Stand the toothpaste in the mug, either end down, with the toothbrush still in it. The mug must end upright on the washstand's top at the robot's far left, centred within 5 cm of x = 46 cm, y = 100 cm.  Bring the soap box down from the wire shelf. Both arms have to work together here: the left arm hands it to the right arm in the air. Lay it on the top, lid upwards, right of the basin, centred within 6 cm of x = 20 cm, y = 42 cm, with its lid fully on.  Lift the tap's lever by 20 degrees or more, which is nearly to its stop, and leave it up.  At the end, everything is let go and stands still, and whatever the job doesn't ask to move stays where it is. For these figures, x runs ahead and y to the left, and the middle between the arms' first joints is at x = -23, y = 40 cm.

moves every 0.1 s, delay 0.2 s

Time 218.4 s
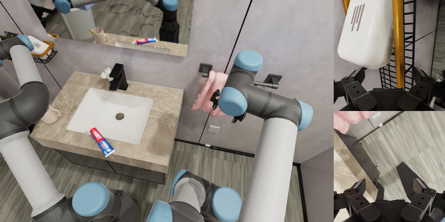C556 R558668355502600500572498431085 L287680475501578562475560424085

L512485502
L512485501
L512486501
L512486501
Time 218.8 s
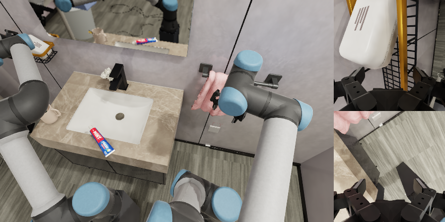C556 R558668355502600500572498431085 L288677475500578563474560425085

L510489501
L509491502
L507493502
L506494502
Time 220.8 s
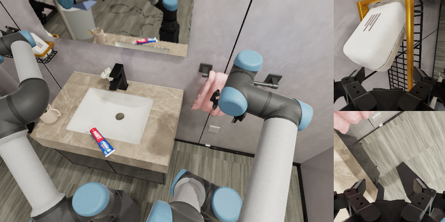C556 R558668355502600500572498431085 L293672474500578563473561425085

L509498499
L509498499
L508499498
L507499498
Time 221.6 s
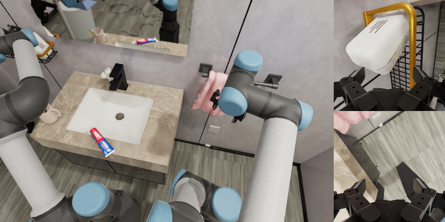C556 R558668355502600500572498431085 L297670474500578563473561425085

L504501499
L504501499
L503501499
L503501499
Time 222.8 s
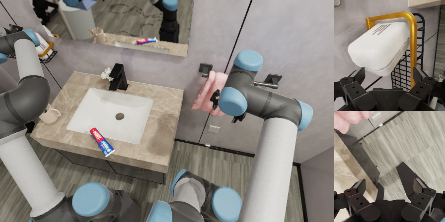C556 R558668355502600500572498431085 L301669473500578563473561425085

L503501498
L502501499
hold
hold
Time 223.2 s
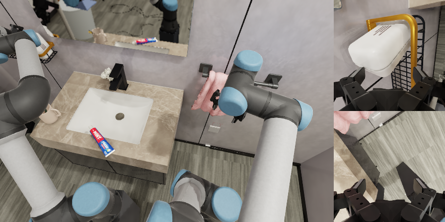C556 R558668355502600500572498431085 L301669473500578563473561425085

L499502499
L499502499
L499502499
L499501499
L499502499
L498500499
L498499500
L498498500
L497497500
L497496500
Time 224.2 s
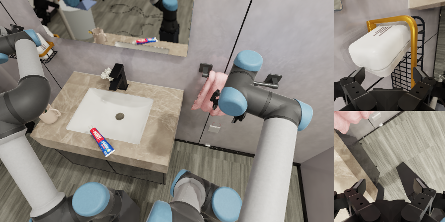C556 R558668355502600500572498431085 L302669473500578563473561425085

L496496500
L496495500
L495495500
L494493500
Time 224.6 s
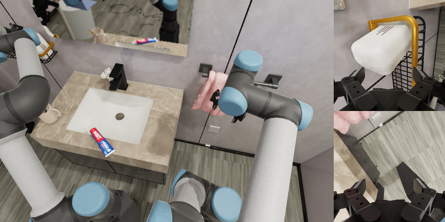C556 R558668355502600500572498431085 L302668473500578563473561425085

L493491500
L488479487
L484467473
L484469470
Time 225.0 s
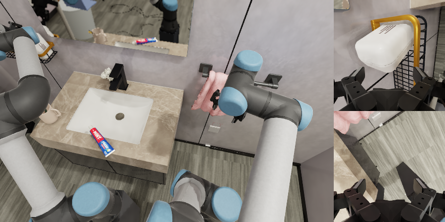C556 R558668355502600500572498431085 L301665472500578563473561425085

L485472471
L488478476
L490485480
L492489483
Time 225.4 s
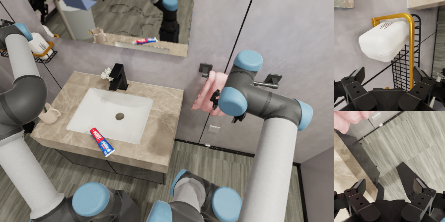C556 R558668355502600500572498431085 L298658466500578563473560425085

L492491485
L493493487
L493494488
L494494489
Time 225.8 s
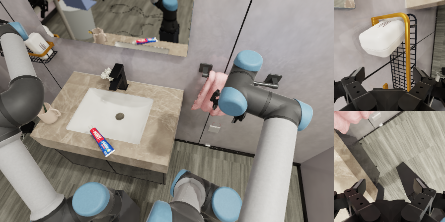C556 R558668355502600500572498431085 L297656463500578563473561425085

L494495490
L494495491
L495495491
L495496492
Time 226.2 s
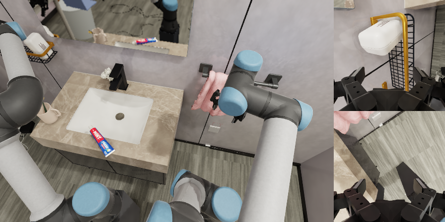C556 R558668355502600500572498431085 L296656462500578563473561425085

L495496492
L495496493
L495496493
L495496493
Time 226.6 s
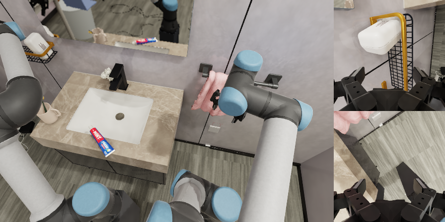C556 R558668355502600500572498431085 L296655461500578563473561425085

L495496493
L495496493
L495496493
L495496493
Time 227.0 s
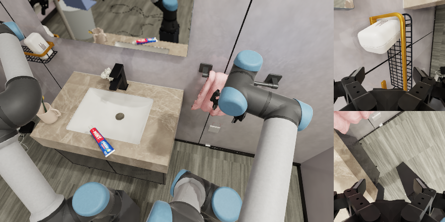C556 R558668355502600500572498431085 L295655460500578563473561425085

L496497494
L497497494
L497498496
L498498497501482486500
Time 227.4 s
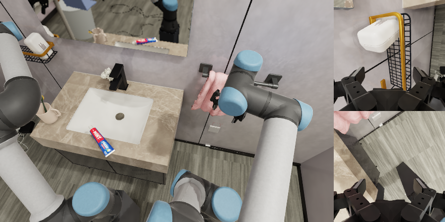C556 R558668355502600500572498431085 L295654459500578563473561425085

L498499498501464471500
L498499498502447457500
L498499499502435448500
L498499499502429443500
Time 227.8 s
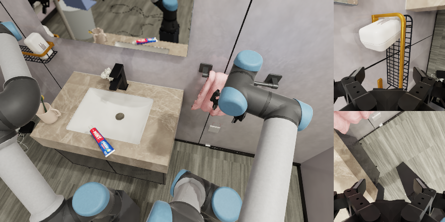C556 R558668355502600500572498431085 L295654458500578563495563422085

L498499499502425440500
L498499499502423438500
L498499499502420436500
L498499499502436449500
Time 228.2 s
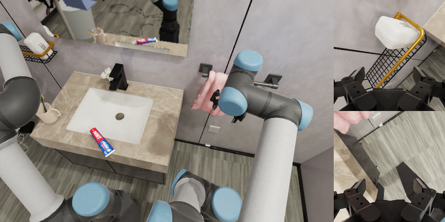C556 R558668355502600500572498431085 L294654458500578563567547443085

L498499499501452461500
L498499499501467474500
L498499499501481485500
L498498499501491493500
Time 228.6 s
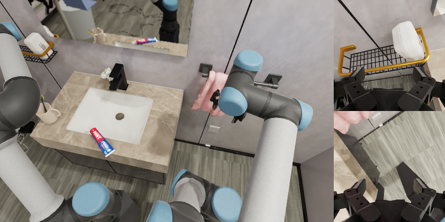C556 R558668355502600500572498431085 L294654458500578563595519477085

L498498499501496497500
L498498499
L498498500
hold
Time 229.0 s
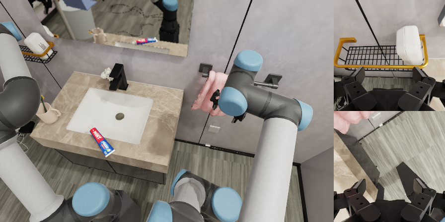C556 R558668355502600500572498431085 L294654458500578563598513485085

hold
hold
hold
hold
hold
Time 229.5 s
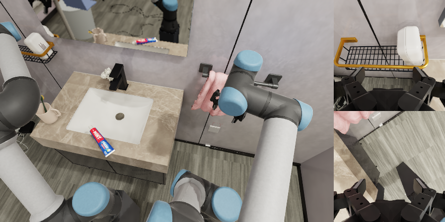C556 R558668355502600500572498431085 L294653458500577564598513485085

hold
L500502500
L500503500
L500503500
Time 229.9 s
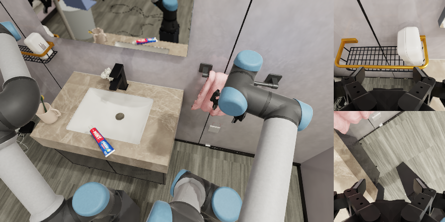C556 R558668355502600500572498431085 L294653458499577564598514484085

L500503502500499499500
L500505506503498497500
L499508511508497494500
L500510517513496490500
L501513520518495486500
L502516521523495483500
L505517519525496480500
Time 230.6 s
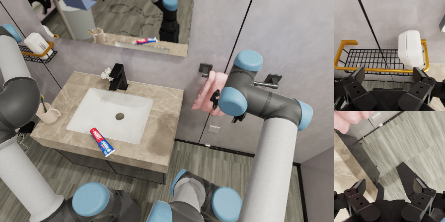C556 R558668355502600500572498431085 L294654461502572569599509488085

L509518514527498478500
L514519506527500477500
L518519498526502477500
L522520490524504478500
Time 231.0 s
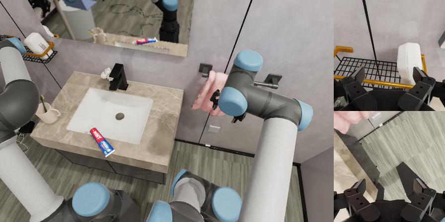C556 R558668355502600500572498431085 L295658466510555583599495491085

L524520484521506480500
L524519481518506482500
L522517480514506485500
L517514483510505489500
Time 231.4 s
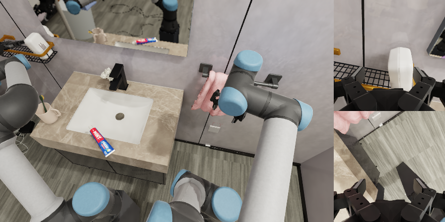C556 R558668355502600500572498431085 L300662464521535591597479485085

L512510488506504493500
L507507492503502496500
L504505496
L502504498
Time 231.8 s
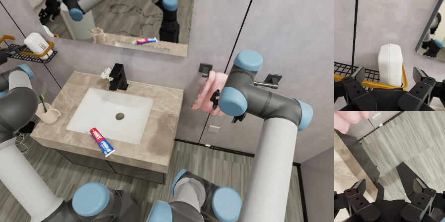C556 R558668355502600500572498431085 L304664460528525593594472480085

L501503499
L500503499
L500502499
hold
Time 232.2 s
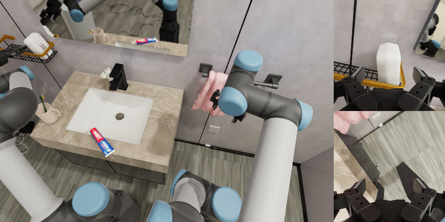C556 R558668355502600500572498431085 L305665459528524593594472479085

hold
hold
hold
hold
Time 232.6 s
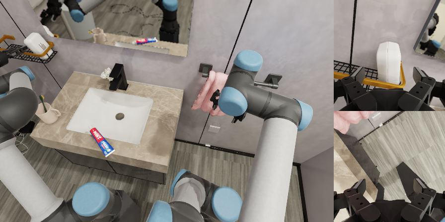C556 R558668355502600500572498431085 L304665459528525593594471479085

hold
L501501506
L503503512
L504504517
L506505521
L508505524
L508505525
L508504524
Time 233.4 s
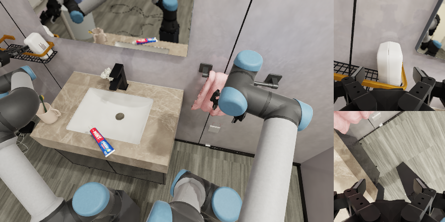C556 R558668355502600500572498431085 L305667463528525593594471480085

L508504524
L508504524
L509504525
L509505525
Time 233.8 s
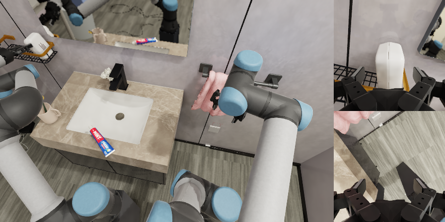C556 R558668355502600500572498431085 L307668468528525593594471480085

L509505526
L509505526
L509505524
L507503519500501500460
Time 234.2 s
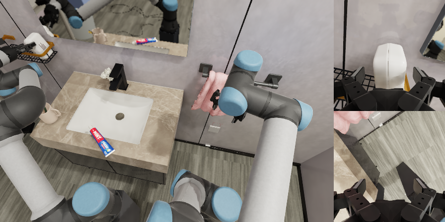C556 R558668355502600500572498431085 L308669473528525593594471480085

L506502513500501500460
L504500509500501500460
L503499506
L503499504500501500460
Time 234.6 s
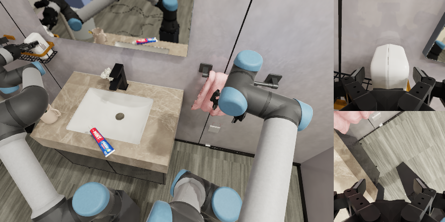C556 R558668355502600500572498431085 L309670477528525593593471479074

L503499503500501500460
L503499503500501500460
L503499502500500501460
L503500502500500501460
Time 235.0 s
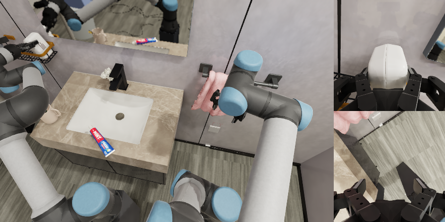C556 R558668355502600500572498431085 L309670477528525593593471479056

L503500502
L503500502
L503500502
L503500502
L498491503
L493481504
L490461503
L489443502
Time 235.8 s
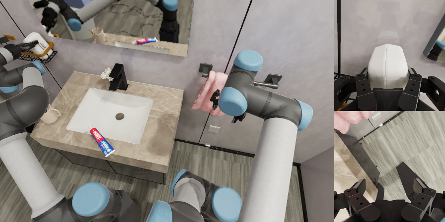C556 R558668355502600500572498431085 L309670478528525593594471479056

L488432493
L488424484
L488425466
L487429451
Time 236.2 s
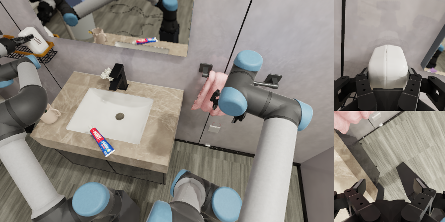C556 R558668355502600500572498431085 L306656477528526592593471479056

L490445456
L490450448
L490451443
L492461453
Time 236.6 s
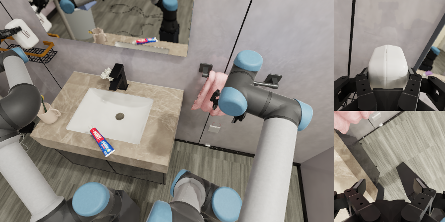C556 R558668355502600500572498431085 L303644468528525592593471479056

L495471465
L497481478
L499488488
L500491493
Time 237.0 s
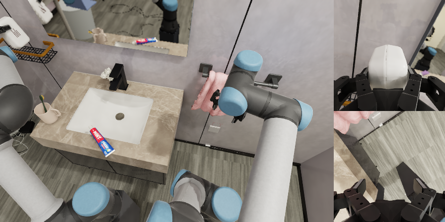C556 R558668355502600500572498431085 L301636458528525592593471479056

L500493495
L500494497
L500496498
L500498499
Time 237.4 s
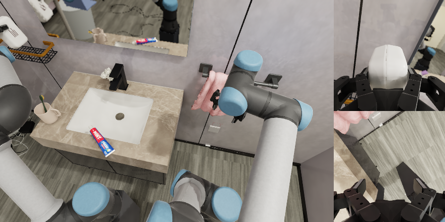C556 R558668355502600500572498431085 L301635457528525593594471479056

hold
hold
hold
hold
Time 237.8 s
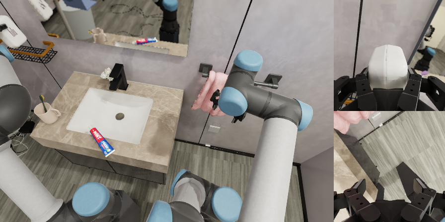C556 R558668355502600500572498431085 L301634456528525593594472479056

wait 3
L502501502500500499490
L509501504499501497490
L518501506498501494490
L532501510496501490490
L546501512494501486490
L561500514492501483490
L575500515490501479490
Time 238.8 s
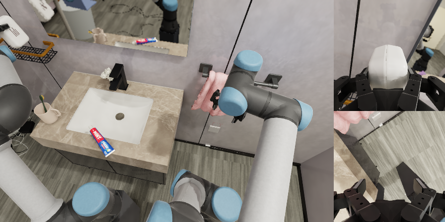C556 R558668355502600500572498431085 L305634458530525592592466479056

L588501514488501476490
L599503511486501473490
L610505507484500470490
L619507501482500468490
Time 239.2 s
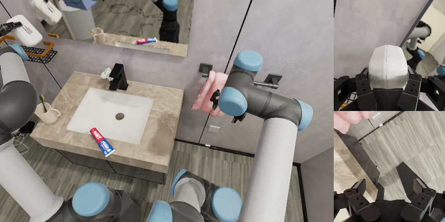C556 R558668355502600500572498431085 L323635461535528589584449483056

L627509494480500467490
L633512486478499466490
L603510486483500474490
L605513479481499473490
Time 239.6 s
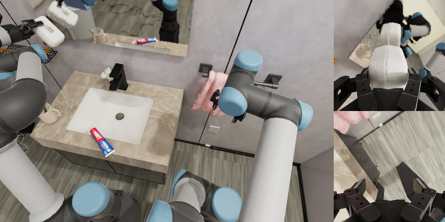C556 R558668355502600500572498431085 L352637460543531585567426493056

L609516471480499472490
L619521461476498470490
L596517466481499476490
L599521458478498475490
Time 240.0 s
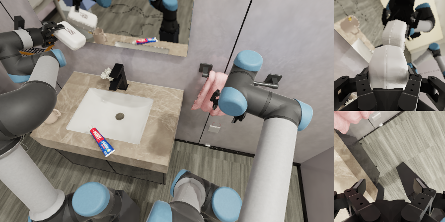C556 R558668355502600500572498431085 L381641453551535579546412510056

L600524449477498475490
L607530437473497473490
L585524448478498478490
L585528440477497478490
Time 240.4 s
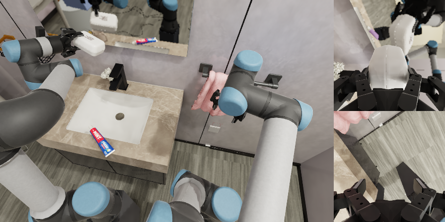C556 R558668355502600500572498431085 L401646443557538573529408525056

L583531433475497478490
L585537423473496477490
L585541414471496477490
L580544410470495477490
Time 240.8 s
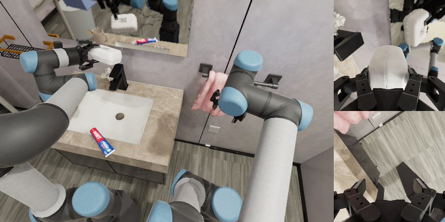C556 R558668355502600500572498431085 L422653428562542566511411545056

L573545408470495479490
L564545410471495481490
L555544413473495483490
L545542419475495485490
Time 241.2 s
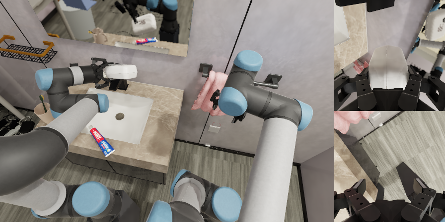C556 R558668355502600500572498431085 L440664406568545558494425566056

L537539426477495487490
L530534435480496489490
L523529445483497491490
L517524456486497493490
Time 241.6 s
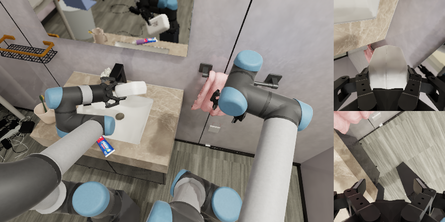C556 R558668355502600500572498431085 L451674385571549550482443580056

L512517469490498495490
L508511480494499497490
L505506488497499498490
L503503494
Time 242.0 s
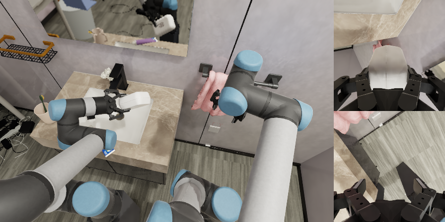C556 R558668355502600500572498431085 L454679377572550547478452585056

L502502497
L501501498
hold
hold
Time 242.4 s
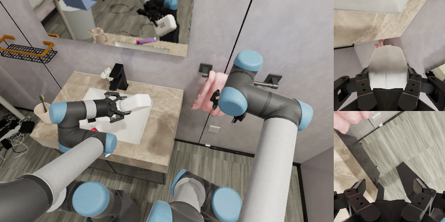C556 R558668355502600500572498431085 L454679375573550547477453585056

R496501502501500501500
R485504508502502505500
R468507516504504511500
R447511524506506518500
R425512531507508526500
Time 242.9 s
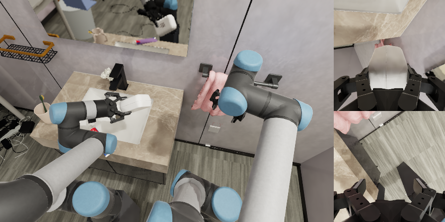C556 R555669357498600501571502430085 L455680375573550547477453585056

R406511535507510532500
R390507536505511538500
R379501533503512542500
R374493528500512545500
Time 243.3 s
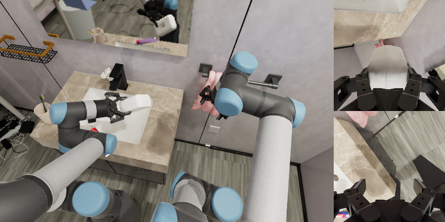C556 R538671364479597508564520426085 L455680375573550547477453585056

R374485521496511546500
R380479514493510546500
R390475507491508543500
R405473502490506539500
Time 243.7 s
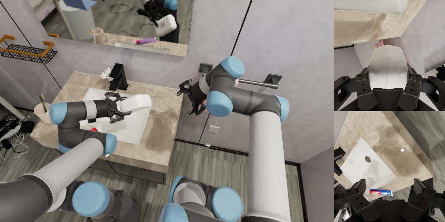C556 R509669372446583513545542421085 L455680375573550547477453585056

R423475498490504532500
R445480497492503524500
R465487497494501515500
R480493498496501509500
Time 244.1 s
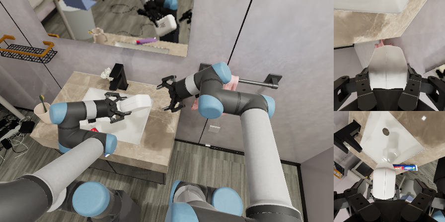C556 R486662373422562511526548416085 L455680375573550547477453585056

R489497499498500504500
R495499499
R497500499
hold
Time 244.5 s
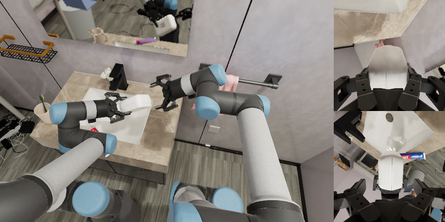C556 R482661373419558510523547415085 L455680375573550547477453585056

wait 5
R496504500500500498500
R492506500500501496500
R488508500500501494500
R486509500500501493500
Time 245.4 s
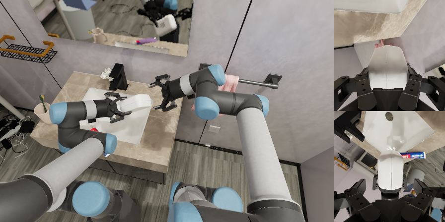C556 R481661373419558510523547415085 L455680375573550547477453585056

R487509500501501493500
R488509500501501495491
R489509501500500496491
R490508501500500498491
